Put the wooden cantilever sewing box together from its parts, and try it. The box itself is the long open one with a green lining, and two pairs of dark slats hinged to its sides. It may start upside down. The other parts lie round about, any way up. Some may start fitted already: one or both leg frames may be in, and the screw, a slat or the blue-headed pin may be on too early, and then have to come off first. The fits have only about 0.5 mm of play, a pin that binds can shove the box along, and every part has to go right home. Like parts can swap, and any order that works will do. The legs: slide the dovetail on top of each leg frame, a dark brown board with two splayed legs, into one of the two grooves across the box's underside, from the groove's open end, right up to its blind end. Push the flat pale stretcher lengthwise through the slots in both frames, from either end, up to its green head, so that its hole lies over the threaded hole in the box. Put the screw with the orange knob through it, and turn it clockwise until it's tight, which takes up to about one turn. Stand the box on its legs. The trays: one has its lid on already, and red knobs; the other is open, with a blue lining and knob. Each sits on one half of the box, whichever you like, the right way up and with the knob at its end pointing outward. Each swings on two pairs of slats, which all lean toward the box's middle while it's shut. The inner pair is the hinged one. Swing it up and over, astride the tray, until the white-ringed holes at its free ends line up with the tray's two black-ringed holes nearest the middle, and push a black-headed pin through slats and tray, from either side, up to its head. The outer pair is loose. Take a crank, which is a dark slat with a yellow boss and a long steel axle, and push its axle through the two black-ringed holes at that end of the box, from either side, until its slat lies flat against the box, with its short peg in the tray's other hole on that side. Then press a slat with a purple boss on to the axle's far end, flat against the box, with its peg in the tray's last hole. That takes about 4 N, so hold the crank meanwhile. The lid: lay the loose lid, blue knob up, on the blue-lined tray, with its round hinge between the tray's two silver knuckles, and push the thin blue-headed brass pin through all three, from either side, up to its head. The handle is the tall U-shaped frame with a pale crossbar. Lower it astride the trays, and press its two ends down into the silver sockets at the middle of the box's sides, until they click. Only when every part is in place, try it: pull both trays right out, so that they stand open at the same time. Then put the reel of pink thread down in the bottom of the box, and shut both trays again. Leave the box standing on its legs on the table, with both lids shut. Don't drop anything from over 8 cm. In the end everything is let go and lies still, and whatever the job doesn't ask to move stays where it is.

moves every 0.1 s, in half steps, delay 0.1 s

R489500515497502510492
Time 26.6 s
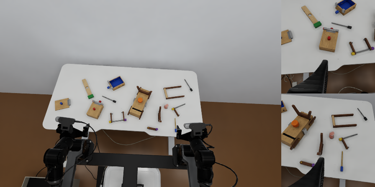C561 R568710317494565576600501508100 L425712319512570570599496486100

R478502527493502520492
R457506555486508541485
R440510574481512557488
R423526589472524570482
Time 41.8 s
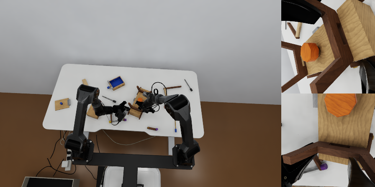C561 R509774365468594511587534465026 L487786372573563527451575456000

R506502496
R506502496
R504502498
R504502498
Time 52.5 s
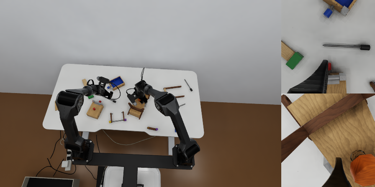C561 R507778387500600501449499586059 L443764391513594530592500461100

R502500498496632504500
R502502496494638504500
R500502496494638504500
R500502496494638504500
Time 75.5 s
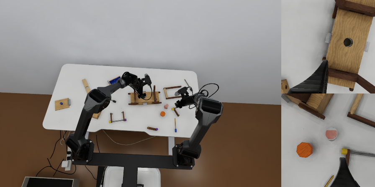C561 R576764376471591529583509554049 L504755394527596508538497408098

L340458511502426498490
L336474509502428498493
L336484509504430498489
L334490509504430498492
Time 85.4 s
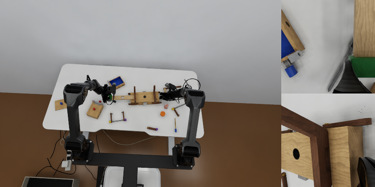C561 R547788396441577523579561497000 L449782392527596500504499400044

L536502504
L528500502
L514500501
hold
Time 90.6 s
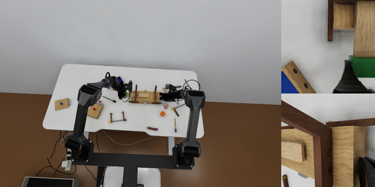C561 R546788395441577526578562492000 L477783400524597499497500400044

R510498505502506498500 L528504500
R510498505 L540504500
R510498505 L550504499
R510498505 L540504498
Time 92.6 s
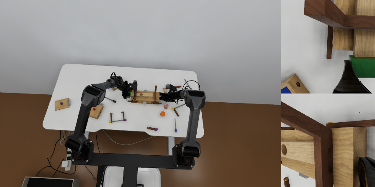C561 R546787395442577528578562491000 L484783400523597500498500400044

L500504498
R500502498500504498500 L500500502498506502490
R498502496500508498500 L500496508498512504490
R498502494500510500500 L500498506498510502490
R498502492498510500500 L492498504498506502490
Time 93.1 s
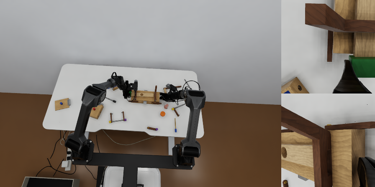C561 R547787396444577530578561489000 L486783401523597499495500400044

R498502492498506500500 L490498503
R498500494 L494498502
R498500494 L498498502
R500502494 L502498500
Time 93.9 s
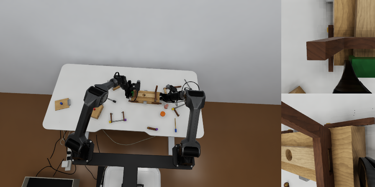C561 R547788395445577531578561486000 L490783401522597498492500400044

R492498498500498502500 L522494497
R492498496 L520494497
R492498498 L510494497
R492498496 L508494498
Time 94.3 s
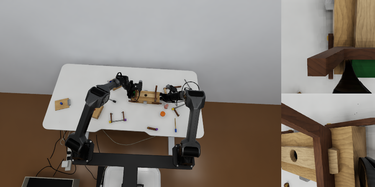C561 R547788395445577532578561486000 L493783401522597498492500400044

R490498497 L506494498
R490498497 L506494498
R490496497 L506494498
R490498497 L506494498
R490498497 L506494498
R490498497 L506494498
R492498496 L506494498
R492498496 L506494498
R492498498 L506494498
R492498498 L506494498
R492498498 L506494498
R498498500 L502496500500500500514
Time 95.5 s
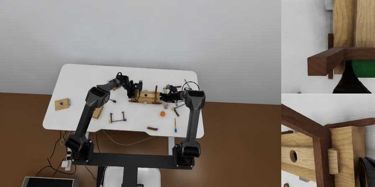C561 R547788395445578532578561486000 L494783401522597498492500400044

R506500500500500500500 L500500500500500500514
R504500500 L500500500500500500512
R506502502 L496496502
R506502502 L496496504
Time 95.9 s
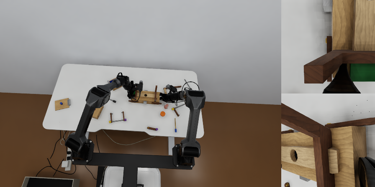C561 R547787395445577531578561486000 L494783400522598498492499400056

R506502502 L496496504
R506502502 L496496504
R506502502 L496496504
R506502502 L496496502
R506502502 L496496502
R506502502 L496496502
R506502502 L496496502
R506500502 L496496502
R506500502 L496498502
R506502502 L496498502
R504502502 L496498502
R504502502 L498498502
R504502502 L498498502
R504502502
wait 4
R516502501 L494484502
R530502500500502498500 L490470503
R550492497504486492500 L482440501498488498500
R566484494507472484500 L476416499494478496500
R553468489513448477500 L474412495481452489500
R535454486518432471500 L478416493473432484500
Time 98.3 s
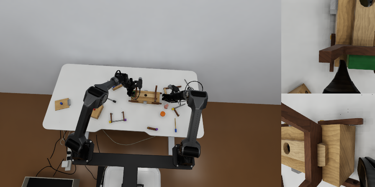C561 R554786393445580525582557500000 L493771402526597500502499400056

R515450477520420469500 L479430491465418480500
R504454470522416467500 L483440489461414480500
R500464460522414467514 L483444487459414480508
R493472454522414469514 L485444487457416478508
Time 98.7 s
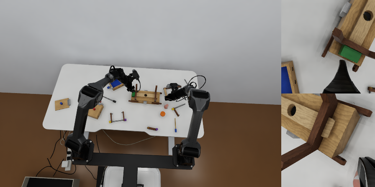C561 R556779389450586510580541545003 L492759401538593498547479414060

R493482448520414469525 L481444487457416478511
R493490442520414467516 L479444489455416477508
R495496442520414467522 L471464492451418479511
R497498446522414467515 L466484494447420481508
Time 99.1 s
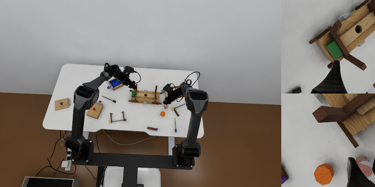C561 R553777381461592498557526578031 L491751400548587499573459446073

R499500452524416467522 L468516494443424485511
R499500454526416466515 L476538493439426485508
R497500456526416468508 L484556493435428488511
R495498456526414468500 L488566493433430488508
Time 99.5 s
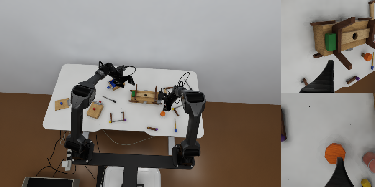C561 R552777372479597493515511598056 L487751401557582498582443497087

R496498462524422473500 L492564494433430488511
R496496468523428475500 L494560498433432486508
R497496478519446481500 L496558500433432486500
R497496486517458485500 L494558500431432488500
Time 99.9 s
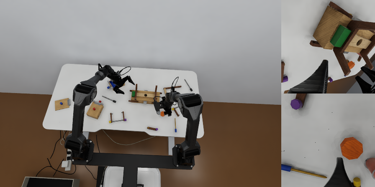C561 R551777364496600497471502596056 L487761400564576495568446549100

R498496496512478493500 L496558498429434488500
R498498502510492497500 L496556496429434488500
R498496506506500502500 L500558496429436488500
R498496504506504502500 L502560496427436488500
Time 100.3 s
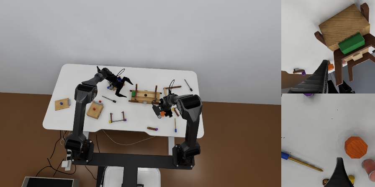C561 R551776363502600500457500590056 L487769401571570495538468587100

R498496504506504502500 L514560495439450491500
R498496504506504502500 L526558493454464493500
R498498504 L528546492472480496500
L529534490486492497500
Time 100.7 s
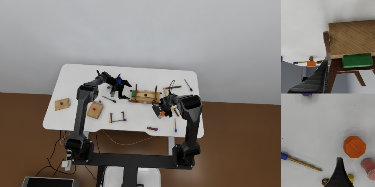C561 R551776363501600502458498591056 L489778402575566496510495599100

L522520493494500498500
L512512495
L504508496
L502508494
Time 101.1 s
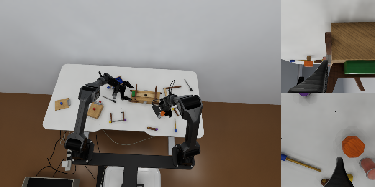C561 R551776363501600503458497591056 L492780402576564495507499600100

L502510494
L502508494
L502508494
L502504494
L500502494
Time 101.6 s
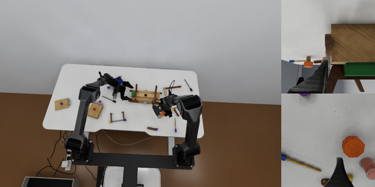C561 R551776363501600503458497591056 L492781402576564495507499600100

L500500494
L500500496
L500500496
hold
hold
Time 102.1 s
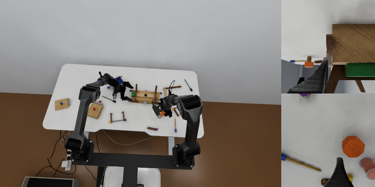C561 R551776363501600503458497591056 L492781401576564494508500600100

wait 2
R500510500
R500520500
R500540502498500500500
R500556500
R500564502496500498500
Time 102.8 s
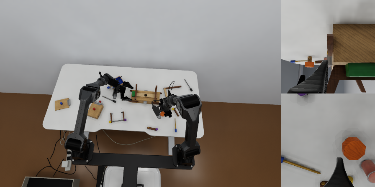C561 R551779363501600503458497591056 L492781401576564494508500600100

R500560508
R499550512
R499540510
R499524510
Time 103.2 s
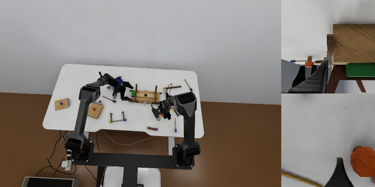C561 R551788362502600501458500591056 L492781401576564494508500600100

R498512508
R498506508
R498504508
R498504508
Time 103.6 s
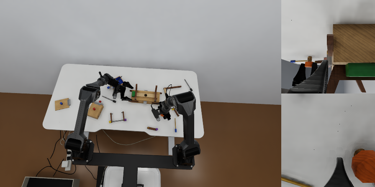C561 R551790363502600502458499591056 L492781401576564494508500600100

R498504508
R500504504
hold
hold
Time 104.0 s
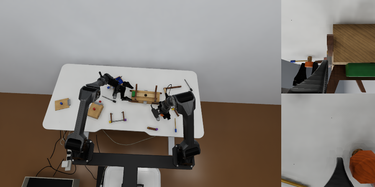C561 R551791363502600502458499591056 L492781401576564494508500600100

hold
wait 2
R500500502500500500460
R500500502500500500460
R500500500500500500460
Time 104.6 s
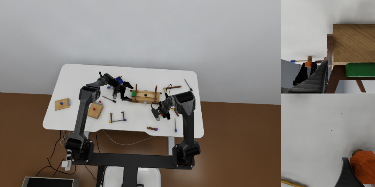C561 R551791364502600502458499591039 L492781401576564494508500600100

R500500498500498500466
R500500498500498500466
R500500498500500500466
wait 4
R502486498
R502472498
R500440498498498500490
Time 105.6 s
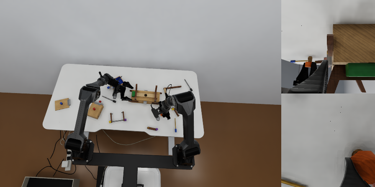C561 R550790364501600503457497590036 L492781401576564494508500600100

R500416496
R496386496496494500490
R494366496496492500490
R482354507496488500490
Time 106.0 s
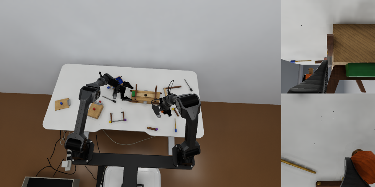C561 R550776365501600504455497589036 L492781401576564494508500600100

R471348522496488500490
R448362545496486500490
R433378560496486502490
R414418579496486502490
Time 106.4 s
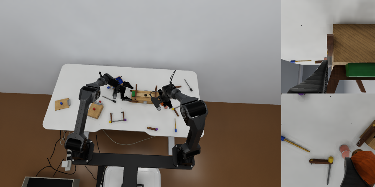C561 R544751374502600504449497586036 L492781401576564494508500600100

R403454592494486502490
R399506594492484500490
R401538592492484500490
R416578573492484500490
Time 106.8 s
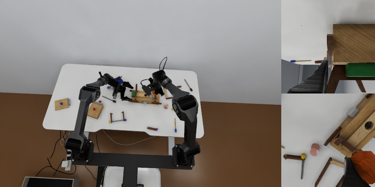C561 R528749391501600504442498581036 L492781401576564494508500600100

R431606558494484502490
R454608535494488502490
R469600524496490502490
R479566515500494504490
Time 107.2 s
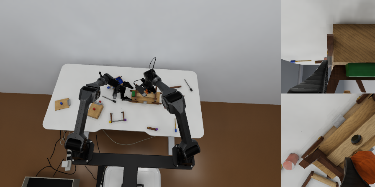C561 R521766398503600500437502577036 L492781401576564494508500600100

R485538511502496504490
R486510509502496504490
R488498507
R488492505
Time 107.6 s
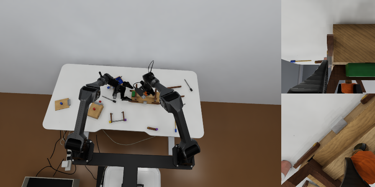C561 R520773399502600499435502576036 L492781401576564494508500600100

R488492503
R490492503
R492494502
R494496500
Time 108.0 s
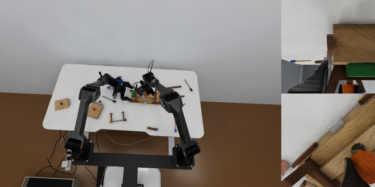C561 R519773399502600500435501576036 L492781401576564494508500600100

R496496500
hold
hold
hold
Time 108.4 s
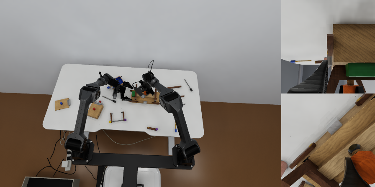C561 R518773399501600500435500576036 L492781401576564494508500600100

hold
R500500498 L506504500
R500502498 L512508499
R500506498 L518512499
R500508498 L522514503
R500512496 L516510505
R500516496 L509504510
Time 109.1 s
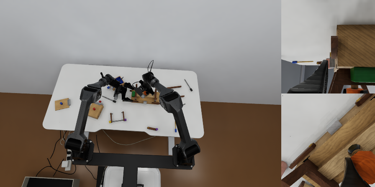C561 R518773399501600500434500576036 L495783399576564492510500600100

R500520496 L503502512
R502524496 L501500512
R504520496 L501500512
R504514496 L501502512
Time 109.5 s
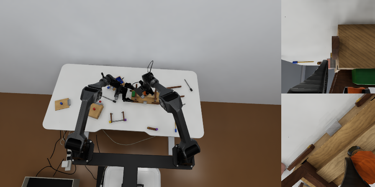C561 R518774399501600501434500575036 L495784399576564492510500599100

R504510496 L501500510
R504510496 L500500508
R504510496 L500500504
R504510496
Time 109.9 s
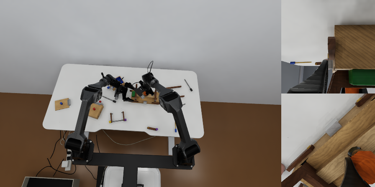C561 R518775399501600501434500575036 L495784401576565494508500600100

R504508496
R504506496
R502504498
hold
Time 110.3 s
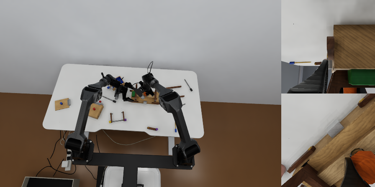C561 R518776399501600500434501575036 L495784401576565494508500600100

hold
hold
hold
R500502502500526502490 L500500500500500500477
R502506502500552502490 L500500500500500500477
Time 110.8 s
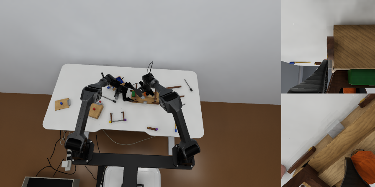C561 R518776399501600500436501577036 L495784401576565494508500600089

R500508502500570502490 L500500500500500500488
R500508502500576502490 L500500500500500500493
R500506502500578500490 L500500500500500500493
R500504502500578500490 L500500500500500500493
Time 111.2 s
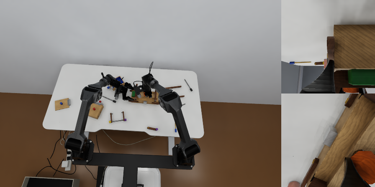C561 R518777399500600500466500594036 L495784401576565494508500600084

R500502502500578500490
R500502502500578500490
R500502502500578500490
R500500502498576500490
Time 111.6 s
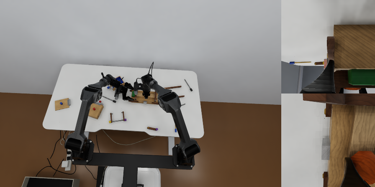C561 R518778399500600500515500599036 L495784401576565494508500600084

R500500502498576500490
R500502502500578500490
R502502502500588502490
R502502500498596502490
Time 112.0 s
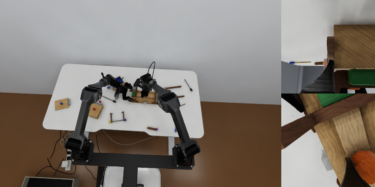C561 R518779399500600500551500586036 L495784401576565494508500600084

R502502500498602502490
R500502500498604502490
R500502500498606502490
R500502500498606502490
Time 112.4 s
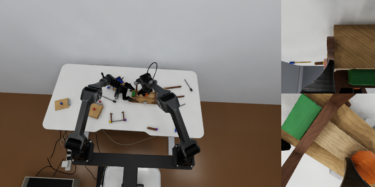C561 R518779399500600500588499547036 L495784401576565494508500600084

R500502500498608502490
R500502500498608502490
R500502500498608502490
R500502500498606504490
